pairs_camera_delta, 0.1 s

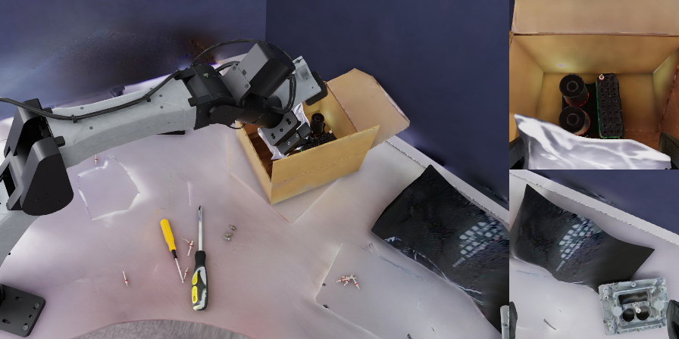R 414 84 537, 15 5 99, 95 27 -15, 98. L 82 -91 829, 62 8 78, 43 80 -42, 83. Camera 811, 0 -48 -88

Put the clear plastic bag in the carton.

R: position x=+0 y=+0 z=+0 | L: position x=-7 y=+12 z=+30 rotation rx=-0.8 ry=-5.4 rz=-0.1 grip=-3
